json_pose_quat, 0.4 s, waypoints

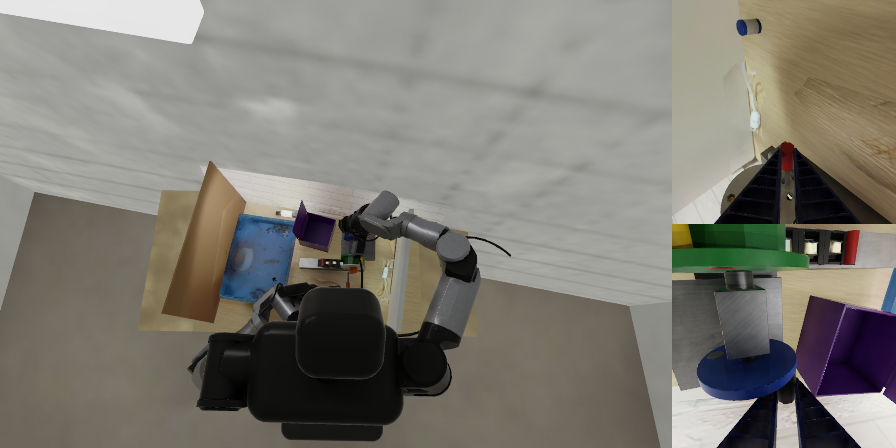R 434 -55 103, 1 28 -96, 1 96 28, 17. L 223 -55 64, 20 -70 -69, 1 70 -71, 13. Camera 66 -12 1362, 30 0 -95, 2 -100 1
{"right": {"position": [0.434, -0.055, 0.103], "rotation": [0.002, 0.007, 0.990, 0.141], "gripper": 0.017}, "left": {"position": [0.223, -0.055, 0.064], "rotation": [0.094, -0.033, 0.918, -0.383], "gripper": 0.013}}

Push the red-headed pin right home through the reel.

{"right": {"position": [0.433, -0.054, 0.082], "rotation": [0.002, 0.008, 0.990, 0.141], "gripper": 0.000}, "left": {"gripper": 0.000}}
